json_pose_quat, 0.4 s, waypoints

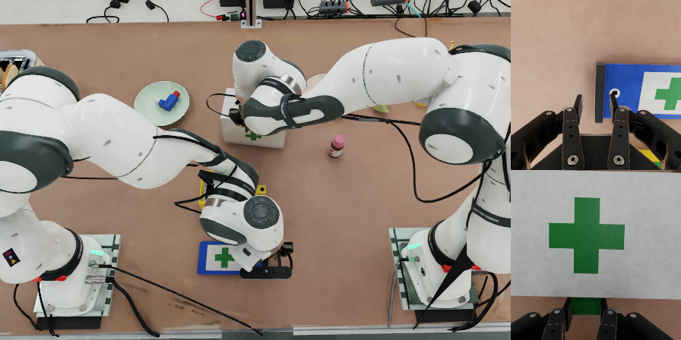R 371 3 135, 6 -1 -100, -14 -99 0, 33. L -11 -31 66, -3 -6 -100, 2 100 -6, 40. Camera -231 7 1070, 44 -1 -90, -3 -100 0
{"right": {"position": [0.371, 0.003, 0.135], "rotation": [0.001, 0.997, -0.069, 0.032], "gripper": 0.033}, "left": {"position": [-0.011, -0.031, 0.066], "rotation": [0.012, -0.010, -0.999, 0.032], "gripper": 0.040}}

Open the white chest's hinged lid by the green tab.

{"right": {"gripper": 0.000}, "left": {"position": [0.000, -0.013, 0.105], "rotation": [0.003, 0.095, -0.995, 0.020]}}
